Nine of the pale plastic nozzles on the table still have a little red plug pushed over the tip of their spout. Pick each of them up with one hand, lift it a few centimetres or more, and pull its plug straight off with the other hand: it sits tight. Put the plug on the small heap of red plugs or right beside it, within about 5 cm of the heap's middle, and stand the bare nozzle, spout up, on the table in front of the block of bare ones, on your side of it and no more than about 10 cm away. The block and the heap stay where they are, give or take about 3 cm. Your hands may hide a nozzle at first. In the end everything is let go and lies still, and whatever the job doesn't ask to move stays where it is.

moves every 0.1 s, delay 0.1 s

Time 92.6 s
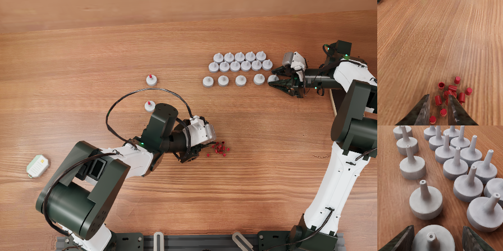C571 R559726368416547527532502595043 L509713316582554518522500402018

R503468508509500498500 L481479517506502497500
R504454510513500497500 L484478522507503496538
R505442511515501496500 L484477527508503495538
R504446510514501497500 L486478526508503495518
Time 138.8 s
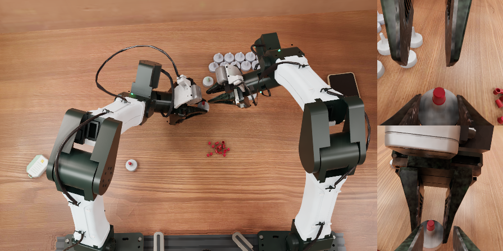C571 R508701341410542487485498599027 L508710337589546506509496400031

R496507492496501499500 L502497501
R496508493496501499500 L502497501
R496508494496501499500 L502497501
R495508494497500499500 L501497501
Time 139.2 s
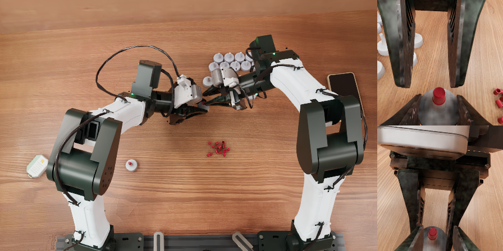C571 R506702341410542487484498599027 L508710337589546506508497400031

R496508494496500499500 L500497501
R498508494496501499500 L500498501
R500508495496501499500 L500497501
R501508495496501499500 L500498501
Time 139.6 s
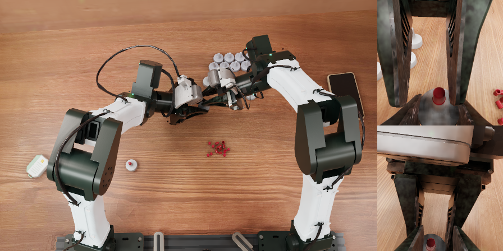C571 R504702341410542486484498599027 L508710337589546506508497400031

R501507495496501499500 L500498501
R502507495496501499500 L500498501
R502507495496501499500 L500498501
R501507495496501499500 L500498501
R501507495496501499500 L500497501
R501507495496501499500 L500498501
R501507495496501499500 L500498501
R501507495496501499500 L500498501
R501506496497501499500 L500498501
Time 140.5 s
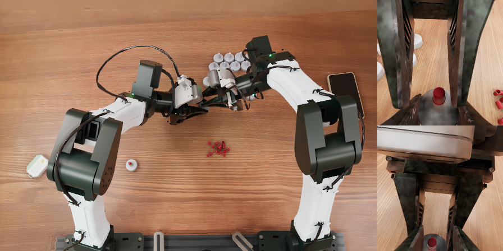C571 R505703340410542486484499599027 L508710337589546506508497400031

R501505496 L500498501
R501505496 L500498501
R501504497 L500498501
R501504497 L500498501
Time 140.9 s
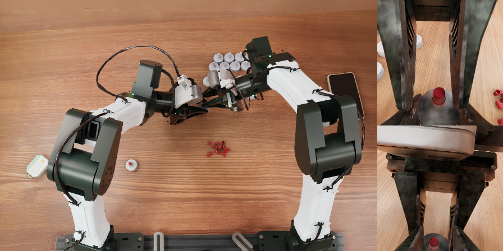C571 R505703340410542486484500599027 L508710337589546506508497400031

R501504497 L500498501
R501504497 L500498501
R501504497 L500498501
R501504497 L500498501
R501503497 L500498501
R501501498 L500497501
L500496501
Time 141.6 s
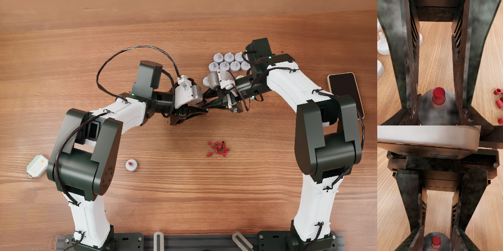C571 R505704339410542486485501599027 L508710337588547506509496400031

L501496501
L501496501
R501500500500500499473 L501496501
R501500500500500499473 L501496501
R500500500501500499492 L500496501
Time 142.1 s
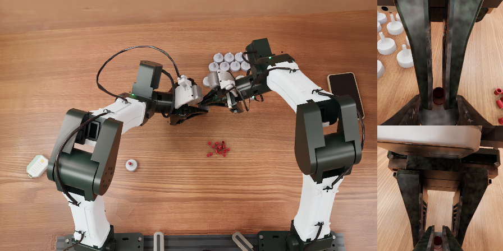C571 R505704339410542485485502599007 L508710337588547507509497400031

R500500500501500500494 L500496500
R501500500500500499494 L501496500
R501500500500500499494 L501496500
R503488501 L498501500
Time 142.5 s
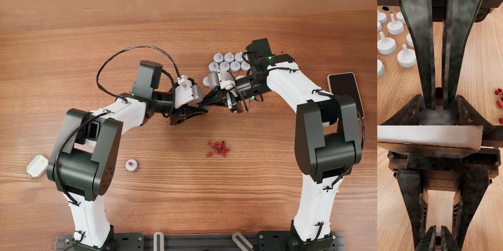C571 R505704339410542485485502599007 L508710337588547506509497400031

R505476502 L496507499
R507462504 L493512500
R507450508506500502494 L490519501
R507439510508500504494 L486525502499498503490
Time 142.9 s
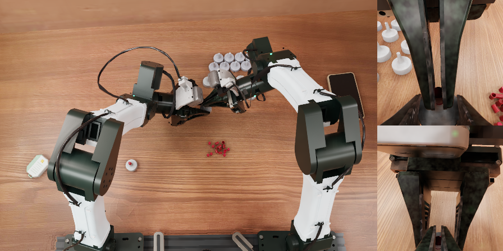C571 R506702337413546482484509598007 L510708335591541503504499400031

R506430511509500506494 L482532502497497505490
R504435512510501508494 L480536504496495508490
R515455504512502506494 L490531509496491506490
R525473493509503503494 L502523513498488504490
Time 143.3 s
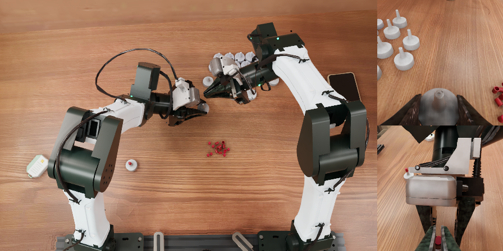C571 R507689339412544482484508598007 L507711337590543507506502400031

R529489485508505500494 L507522515495482504490
R528500481508506499494 L509526513490478504490
R522511481507507498494 L509529513487475504490
R518518482505507496494 L507530517487473504490
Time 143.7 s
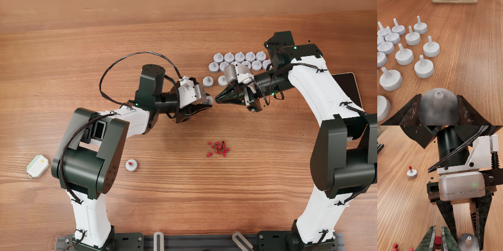C571 R516692332411544490491503600007 L513710343588541525524507403031

R517522483503508495494 L505532519488471504490
R516524484501509495494 L503534521489471504490
R516524484501509495494 L499537522490472504490
R516525484500510494494 L496540524491472504490
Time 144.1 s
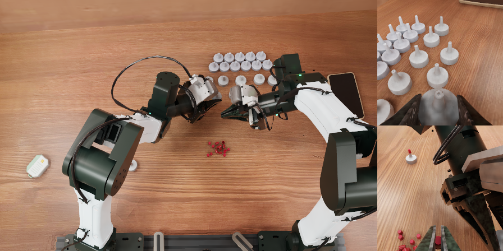C571 R519702325412547498498502600007 L518714348580543542546503411031

R516526485500510494494 L494540525492479504490
R516526486500510494494 L496537526494485503490
R513528489500510494494 L497527527497491502490
R510530491500510495494 L499519524499494502490
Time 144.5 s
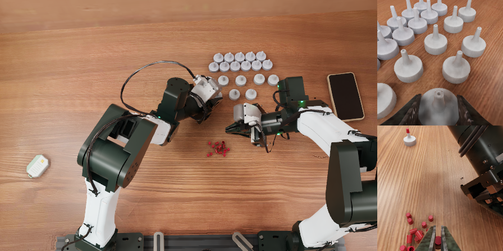C571 R522714319414551505506500600007 L519722353573547549556500417031

R504528496499509495494 L498514517499496502490
R500526499498508496494 L496514512498496502490
R498522502498506496494 L495515508498496502514
R496523500496504497494 L495516507497497502512
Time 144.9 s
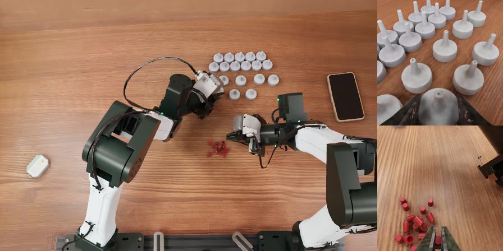C571 R523720319416552512513498599007 L519721355573546550556501417034

R498516500496503497514 L495516507497497502507
R501509501497502498511 L495515507498497502500
R502503502499501498508 L496516506498497502500
R502502503 L496516506498497502500
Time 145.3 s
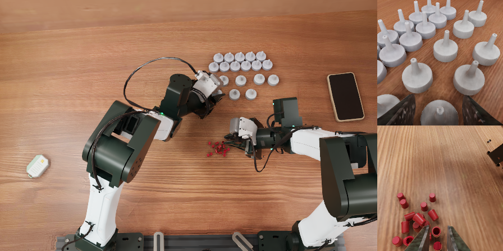C571 R522724318416553511514501599017 L519722355573546550556501417042

R502502503 L495516506498497502500
R502502503 L495515506498497502500
R502502503 L497500509501497501500
R502501503 L499485512504497499500
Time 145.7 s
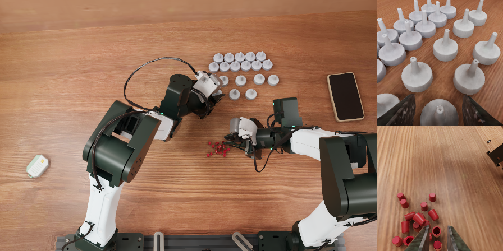C571 R522724318416554511514501599017 L519722355573546550556500417042

R502501503 L499480513505497499500
R501486508507501499500 L500463514508497497500
R501470513513501500500 L501448516511497496500
R501459508512501501500 L496441511509500497500
R501454501508501501500 L490443504505503498500
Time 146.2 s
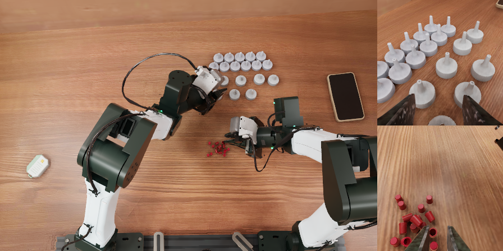C571 R522719319416553515515495599017 L520710357575540553556504418042

R489468494504502501500 L485448498502508499500
R476478494503502501500 L480451497502512499500
R477490493 L484462498503511499500
R476496490496504500539 L483466496504513499500
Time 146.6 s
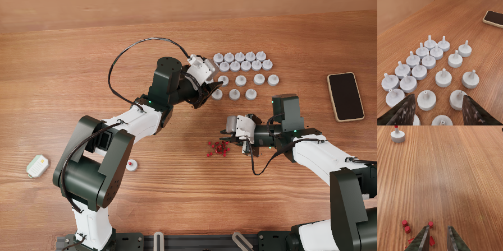C571 R515711316415551516513491599017 L515697354578542546550501414042

R472496492497505500539 L479471492503514499500
R466494489497506501520 L471472491504515499500
R465495490496507500500 L468470490505516499500
R466496490495508500500 L468471489506518499500
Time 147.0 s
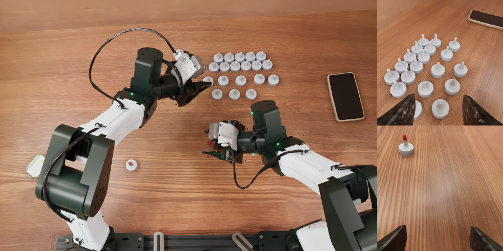C571 R502711311414549515513492599055 L504692349583545533539495408042

R466496492496508500500 L469472488507518498500
R467497493496508500500 L469472489509518497500
R467499493495509500500 L469472489509518497500
R466502494495509499500 L472472491511517497484
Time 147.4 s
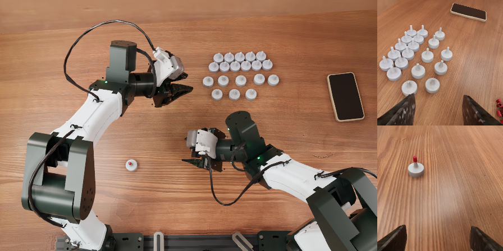C571 R489709305414548515514495599055 L493688344587546518526489404038

R465502495496509499500 L474472494513517497484
R464500498497509500500 L476478495513516497492
R461494501499509501500 L476484499513514497500
R460491503500509502500 L476495500512513497500
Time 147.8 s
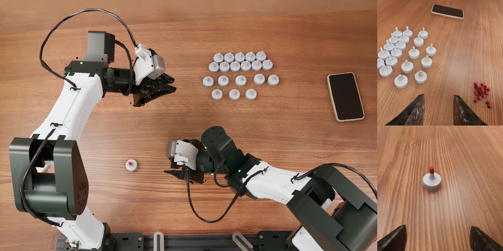C571 R479712299415551514516499599055 L486680339589545508514490401026

R462490505501509503500 L478501500511511498500
R471490508501508503500 L483502504511509498500
R476494510501508502500 L491506506510506497500
R478495511502507502500 L497509508508504497500
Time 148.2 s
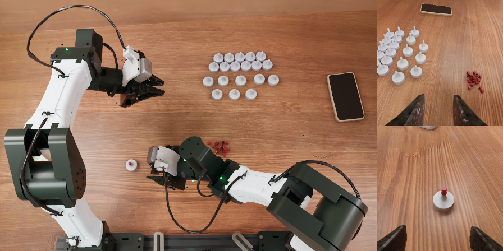C571 R469713297415551516519501598055 L481680337590544502504498400026

R478495510502506503500 L499512506503502497500
R481495510502505503500 L500513505
R485492511502505503500 L500513504498500497500
R487493511503504503500 L500513502497500497500
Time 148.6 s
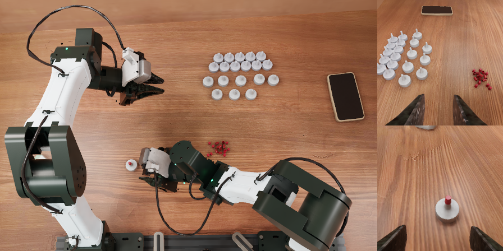C571 R465716296416551516520502598055 L481680339590544504503503400026

R488493512503504503500 L499512501496499497500
R488496511503503502500 L499512500495499497500
R488496511503503502500 L499510500495499497500
R488495511503503503500 L499509500495500497500
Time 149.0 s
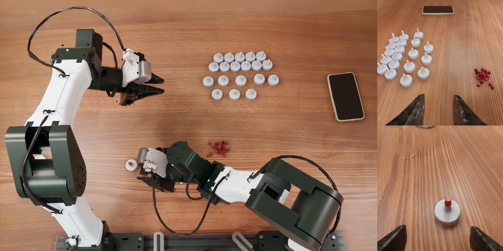C571 R463718297416551517521503598055 L481681339590544504503503400026

R489493510503503503500 L499509501495500497500
R491492510503503503500 L499508501495499497500
R492489510504503503500 L499508502496499497500
R492489510504503503500 L499509501495499497500
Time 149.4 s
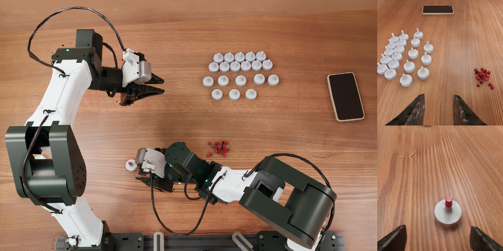C571 R463719297416551517521503598055 L481681339590544504503503400026

R492489510504503503500 L499508501495500497500
R493489509503503503500 L499508501495500497500
R493490509503502502500 L498508501496499497500
R493490509503502502500 L498508502496499497500
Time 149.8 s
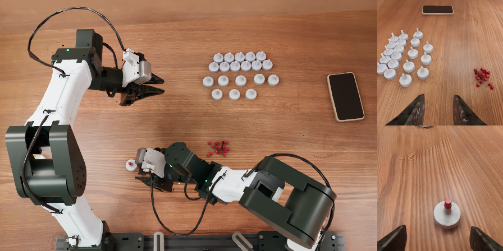C571 R462718298415550518522502598055 L481681339590544504503503400026

R493490509503502502500 L499508501496500497500
R493490510503503502500 L499508501496500497500
R493490510503503502500 L499508501496500497500
R493490510503503502500 L499508501496500497500
R493490509503502502500 L499508502496500497500
R494490509503502502500 L499508502496500497500
R496493507503502502500 L499508502496500497500
R497495506502502501500 L499508502497500497500
R497495506502502501500 L499508502497500497500
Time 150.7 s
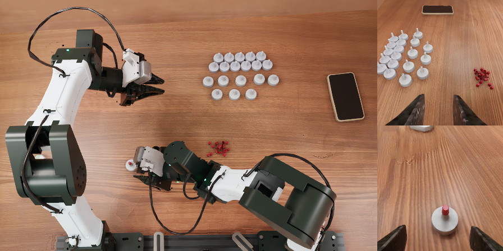C571 R461717298415549519522502597055 L481681339590544504503503400026

R497495506502502501500 L499508502496500497500
R497495506502502501500 L499508501496499498500
R497495506 L498508502497499498500
R497495505 L498508501496499497500
R497495505 L498508501496500498500
R497495505 L499508500496500498500
R497495504 L499508501496500497500
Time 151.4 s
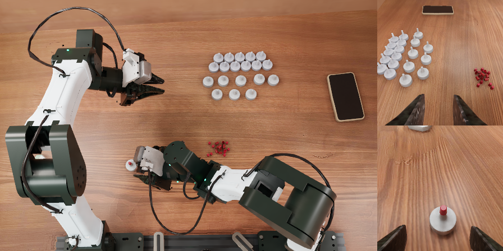C571 R462717299415549519523501597055 L481681339590544504503503400026

R497495504 L498508502496499497500
R497495504 L499508502496499498500
R497495504 L499508501496500498500
R497495504 L499508501496500497500
R497496503 L498508501496499497500
R499498502 L498508501496499498500
L499508501496500498500
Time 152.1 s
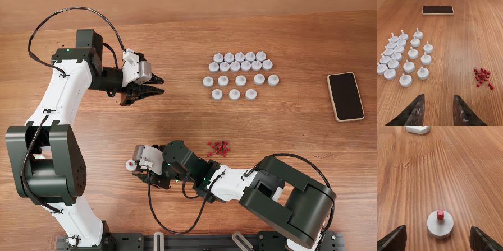C571 R461716300415549520524500597055 L481681339590544504503503400026

L499508501496500497500
L498508501496500497500
R494509502 L498508501496499498500
R489520503 L499508502496500498500
R486530503 L499508501496500497500
R486534502 L498508502496499498500
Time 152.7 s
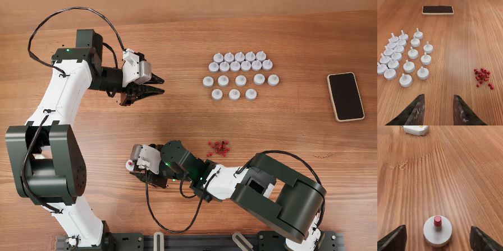C571 R457722301415548521523500597055 L481681339590544504503503400026

R487527502 L498508502496499498500
R489522502 L499508501496500497500
R494512502500500500465 L499508501496500498500
R499508500499500499465 L499508501496500498500
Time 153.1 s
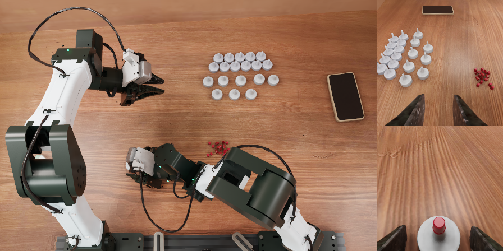C571 R453727302414547521523500597039 L481681339590544504503503400026

R503508499499500498481 L498508502496499498500
R503508499499500498490 L498508502496499498500
R503508499499500498490 L498508501496499497500
R503508499499500498490 L498508501496500497500
R506495501 L499508501496500498500
R508482502 L499508501496500498500
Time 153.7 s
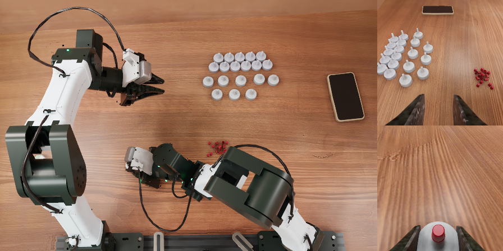C571 R453727302414547521523500597032 L481681339590544504503503400026

R513469506 L499508502496500498500
R515456509501499501490 L498508502496499498500
R513455510502498504490 L498508502496499498500
R518458512503496504490 L498508502496499498500
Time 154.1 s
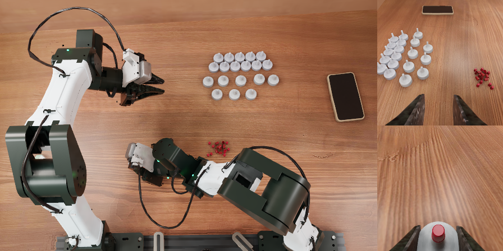C571 R457719305416550521525501597032 L481681339590544504503503400026

R524467512502494502490 L499508501496500498500
R531473515502494502490 L499508501496500498500
R533475516503493504490 L498508501496499498500
R535481513502492503490 L498508502496499498500
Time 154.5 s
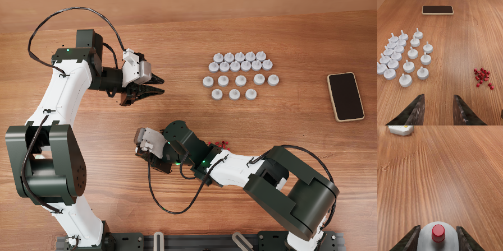C571 R465712312416550521525501597032 L481681339590544504503503400026

R536486511502491502490 L498508501496499498500
R536486510502490503490 L498508501496499497500
R535484510503490503490 L498508501496500497500
R535483510503490503490 L499508501496500498500
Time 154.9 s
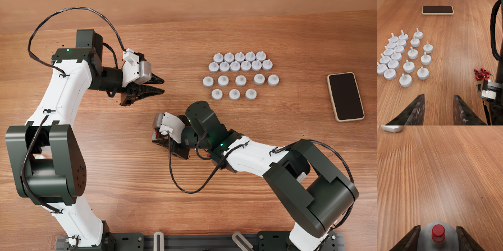C571 R477712319416552518523504597032 L481681339590544504503503400026

R533480511504490504490 L499508501496500498500
R530476514506490506490 L499508502496499498500
R528472517507490507490 L498508502496499498500
R528471518507490507490 L507507501496501498500
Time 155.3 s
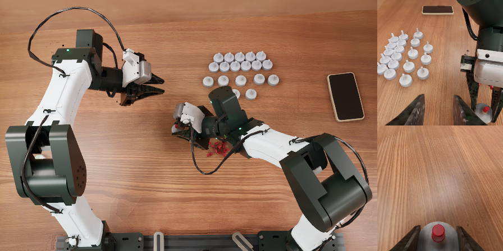C571 R489712325417554513520507598032 L481681339590544504503503400026

R529471518508490507490 L516506502496502498500
R529472519508490507490 L527506503496503498500
R529475518508490506490 L534506502494504498500
R528479518508490506490 L534511501493504498500
